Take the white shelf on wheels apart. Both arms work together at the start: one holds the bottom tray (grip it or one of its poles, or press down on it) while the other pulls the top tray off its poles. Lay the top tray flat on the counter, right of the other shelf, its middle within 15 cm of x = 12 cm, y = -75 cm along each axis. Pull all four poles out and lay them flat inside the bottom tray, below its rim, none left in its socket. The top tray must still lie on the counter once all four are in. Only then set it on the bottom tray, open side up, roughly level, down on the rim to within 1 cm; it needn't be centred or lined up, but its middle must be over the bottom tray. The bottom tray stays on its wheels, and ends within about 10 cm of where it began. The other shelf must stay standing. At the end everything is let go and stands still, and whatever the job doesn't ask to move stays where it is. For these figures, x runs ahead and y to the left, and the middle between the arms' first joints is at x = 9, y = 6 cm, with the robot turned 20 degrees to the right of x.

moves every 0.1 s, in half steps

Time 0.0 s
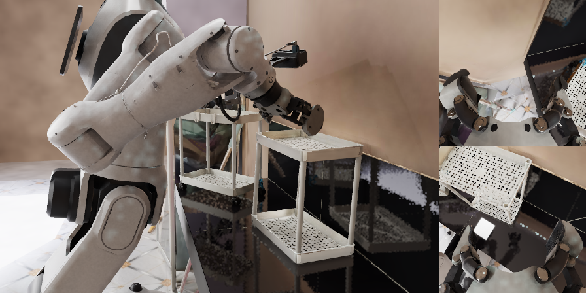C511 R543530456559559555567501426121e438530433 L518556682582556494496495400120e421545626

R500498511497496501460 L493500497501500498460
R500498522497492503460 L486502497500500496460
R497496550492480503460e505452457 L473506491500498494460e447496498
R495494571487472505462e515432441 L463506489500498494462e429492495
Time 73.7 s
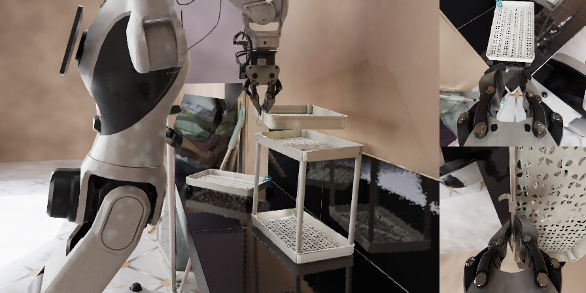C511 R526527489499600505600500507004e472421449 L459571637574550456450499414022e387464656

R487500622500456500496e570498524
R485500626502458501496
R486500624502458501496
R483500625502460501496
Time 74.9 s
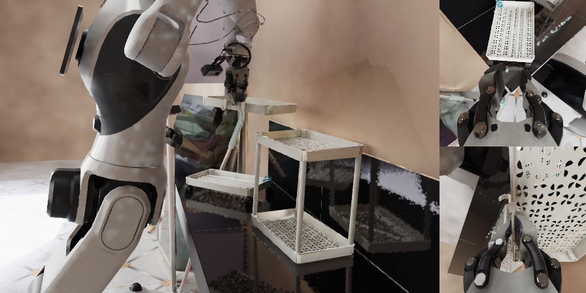C511 R513527566491599508569500572004e501424495 L459571637574550456450499414022e387464656

R467552618506476502496e554562591
R466588590503480503496
R469610570501486503496
R474628537497490501496
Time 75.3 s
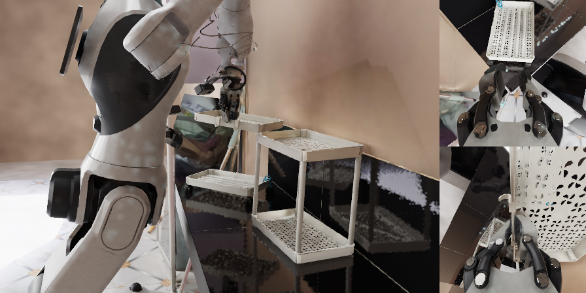C511 R508546583490599508560499580004e510438513 L459571637574550456450499414022e387464656

R480636522498494499496e546594556
R477638514496496498496e544604550
R472636517
R466612521494498498496
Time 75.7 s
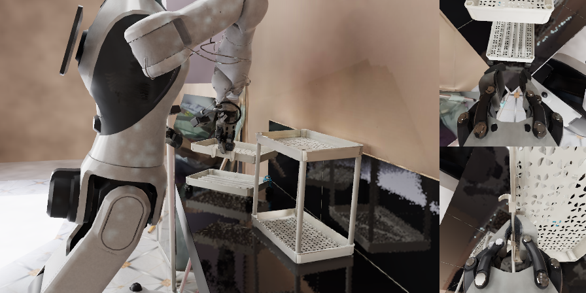C511 R504573586492600506558499582004e516457524 L459571637574550456450499414022e387464656

R467592523492498493496
R473558524496498494496e509578525
R483536515e523568501
R488514514
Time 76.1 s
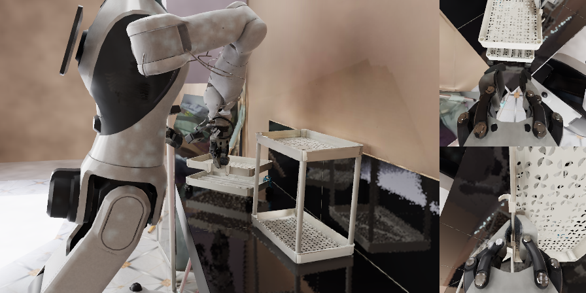C511 R500584589496600503557500582004e517469529 L459571637574550456450499414022e387464656

R493502508
R500498506
R500498504
R500498504
R502496505
R502496505
R502498505
R500498504
R500496504
R500496504
R500498504
R500498504
R500506504501502498496
R498516506
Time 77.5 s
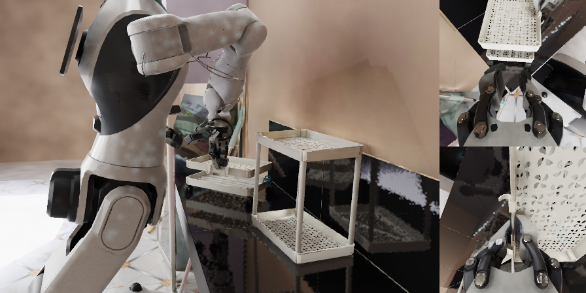C511 R500586589496600503558500582004e517472530 L459571637574550456450499414022e387464656

R496526505
R496530505e509542499
R498526506e510540496
R496518505
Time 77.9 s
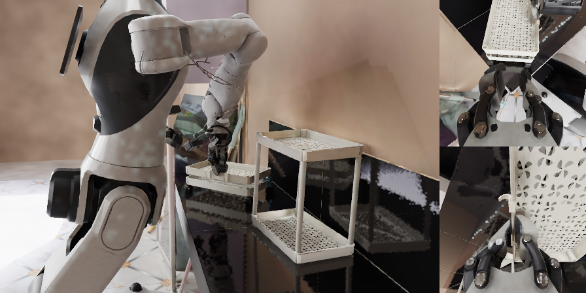C511 R499591590496600503558500582004e518477530 L459571637574550456450499414022e387464656

R500508506
R501502503
hold
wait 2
R500502500500500500534
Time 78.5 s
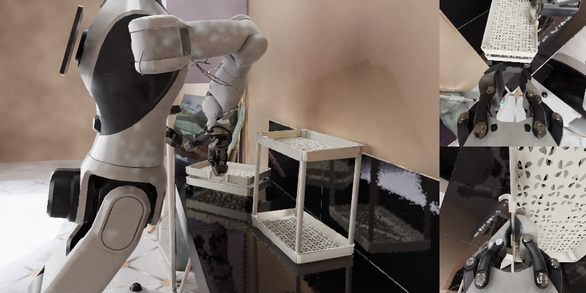C511 R499592590496600503558500582008e518478530 L459571637574550456450499414022e387464656

R500502500500500500534
R499500502500500500525
R498498504500500500507
R498498504
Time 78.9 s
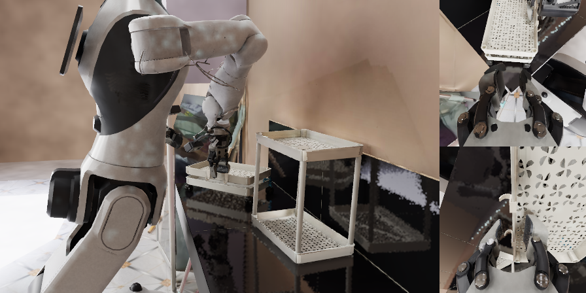C511 R499592590497600503558500582037e518478530 L459571637574550456450499414022e387464656

R498498504
hold
R498486504
R499476502
R504446500
R510422497
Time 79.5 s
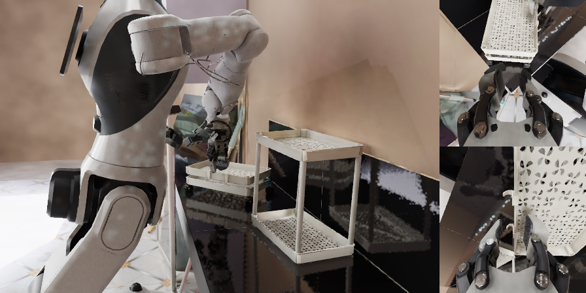C511 R499587589496600502558501582037e518475529 L459571637574550456450499414022e387464656

R519414495
R526416489e523456455
R523438490e523476460
R512460496
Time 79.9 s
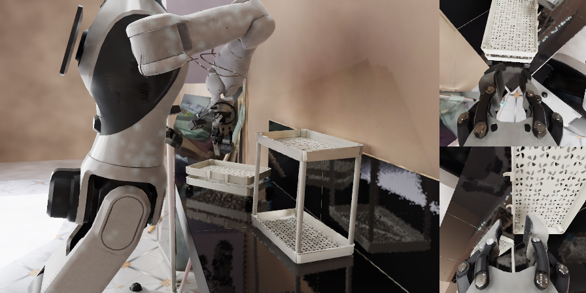C511 R503571587496600503558500582037e522466522 L459571637574550456450499414022e387464656

R503482497
R504492500
hold
hold
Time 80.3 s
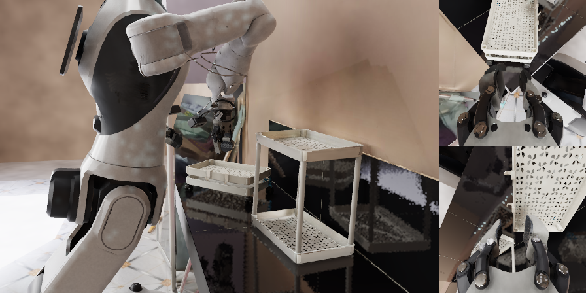C511 R503570587496600503558500582037e522465521 L459571637574550456450499414022e387464656

hold
hold
hold
hold
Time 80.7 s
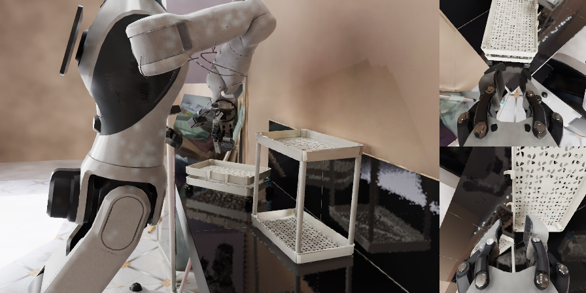C511 R503570587496600503558500582037e522465521 L459571637574550456450499414022e387464656

hold
hold
hold
hold
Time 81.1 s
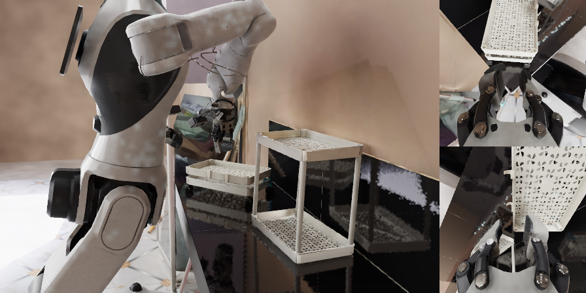C511 R503570587496600503558500582037e522465521 L459571637574550456450499414022e387464656

hold
hold
hold
hold
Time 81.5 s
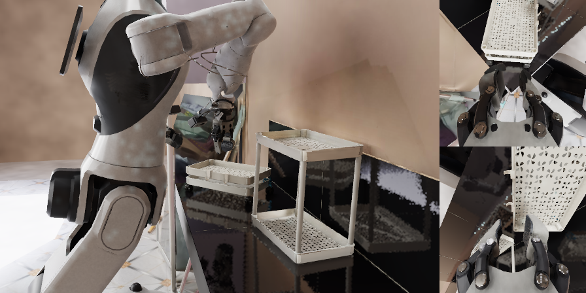C511 R503570587496600503558500582037e522465521 L459571637574550456450499414022e387464656

done
